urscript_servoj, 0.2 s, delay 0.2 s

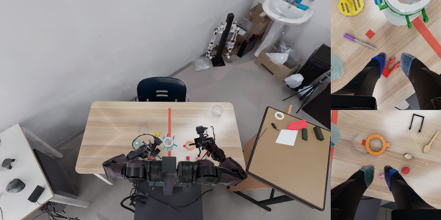R joints 3 58 -19 123 53 -24 -61, 259 -188 183, 41 10 -91, 25 -97 0, 14. L joints -22 -50 60 111 -40 12 47, 226 91 100, 35 -29 -89, -67 -74 -2, 21. Camera -195 22 1337, 51 1 -86, 2 -100 0
servoj([0.0573, 1.0165, -0.3349, 2.1539, 0.9296, -0.4257, -1.0719]) # right
rq_move(215) # right
servoj([-0.3801, -0.8674, 1.0469, 1.9304, -0.6982, 0.2168, 0.8250]) # left
rq_move(195) # left

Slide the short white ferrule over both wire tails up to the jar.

rq_move(214) # right
servoj([-0.5538, -0.8954, 1.0301, 1.7445, -0.7951, -0.0472, 0.9644]) # left
rq_move(197) # left
